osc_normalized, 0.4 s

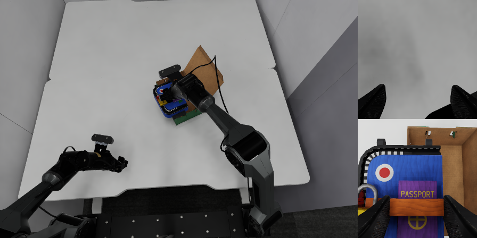R 470 -35 181, 45 21 -87, 41 -91 0, 52. L 219 193 107, 23 -29 -93, -33 -92 21, 70. Camera -21 -36 939, 44 -2 -90, -5 -100 -1

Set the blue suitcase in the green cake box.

[0.112, -0.084, -0.012, 0.000, 0.000, 0.000, 0.03, 0.000, 0.000, 0.000, 0.000, 0.000, 0.000, -0.40]
